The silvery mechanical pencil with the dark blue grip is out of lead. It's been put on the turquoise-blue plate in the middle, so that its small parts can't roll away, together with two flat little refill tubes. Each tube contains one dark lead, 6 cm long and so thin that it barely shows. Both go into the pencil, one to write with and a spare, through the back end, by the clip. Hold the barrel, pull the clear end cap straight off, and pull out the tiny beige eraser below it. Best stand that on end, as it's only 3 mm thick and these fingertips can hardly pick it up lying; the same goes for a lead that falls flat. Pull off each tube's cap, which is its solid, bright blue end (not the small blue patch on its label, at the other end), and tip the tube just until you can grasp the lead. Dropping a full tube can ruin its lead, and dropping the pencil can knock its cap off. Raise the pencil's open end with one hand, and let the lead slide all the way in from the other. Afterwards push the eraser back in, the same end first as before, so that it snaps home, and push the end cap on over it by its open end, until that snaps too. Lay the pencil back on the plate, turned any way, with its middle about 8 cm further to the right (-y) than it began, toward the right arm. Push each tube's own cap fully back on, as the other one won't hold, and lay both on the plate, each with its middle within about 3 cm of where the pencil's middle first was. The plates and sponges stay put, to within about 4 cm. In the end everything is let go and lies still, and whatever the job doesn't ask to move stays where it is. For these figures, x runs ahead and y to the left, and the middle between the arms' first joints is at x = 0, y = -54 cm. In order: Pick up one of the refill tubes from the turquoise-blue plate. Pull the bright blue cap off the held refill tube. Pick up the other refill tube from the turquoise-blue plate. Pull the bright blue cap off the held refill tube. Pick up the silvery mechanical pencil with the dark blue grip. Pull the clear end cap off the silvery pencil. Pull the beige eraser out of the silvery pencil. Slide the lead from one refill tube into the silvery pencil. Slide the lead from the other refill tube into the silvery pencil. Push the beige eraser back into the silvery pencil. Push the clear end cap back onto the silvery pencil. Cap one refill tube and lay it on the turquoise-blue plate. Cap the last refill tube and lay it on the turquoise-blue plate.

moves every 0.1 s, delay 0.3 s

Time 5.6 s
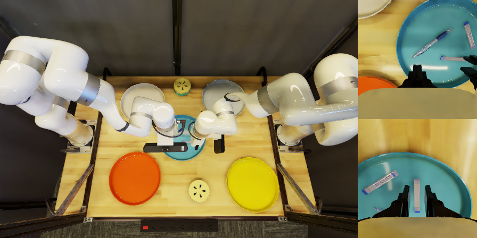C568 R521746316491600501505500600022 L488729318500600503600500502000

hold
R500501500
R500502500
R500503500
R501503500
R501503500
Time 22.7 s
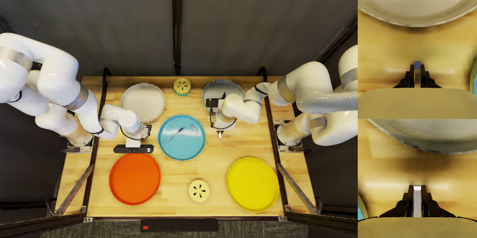C568 R556754331500600491400500499010 L450754322500600503600500501009

R500499500 L500499500
R500499500500500500514 L500499500500500500514
R500499500500500500512 L501499500500500500511
R500500500500500500509 L501500500500500500508
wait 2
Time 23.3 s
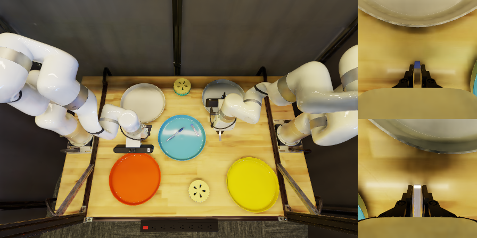C568 R556753331500600491400500499019 L450754322499600503600501501018

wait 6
R500498500 L500498500
R500497500 L500496500
R500490500 L501489500
R500484500 L501483500
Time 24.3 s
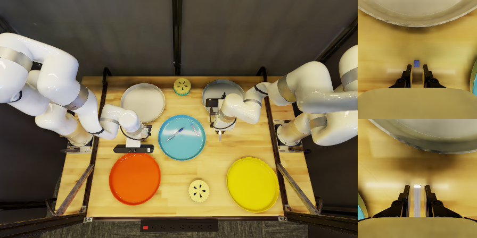C568 R556753331500600491400500499021 L450754322499600503600501501019

R496479500500506501500 L510476499
R494477500500511501500 L517471497
R490482499500522501500 L534470495
R486488499500532501500 L546472494
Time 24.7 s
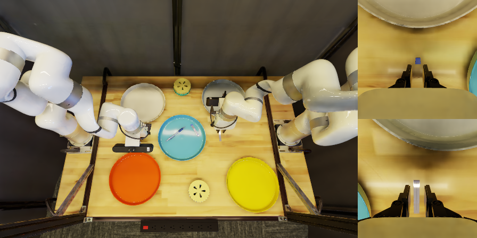C568 R556748331500600490400501503021 L450748322498600503600502501019

R485495498500536500500 L552476493
R484497497501540500500 L554478493
R485499497500541500500 L547481494
R485499497500540501500 L540484494
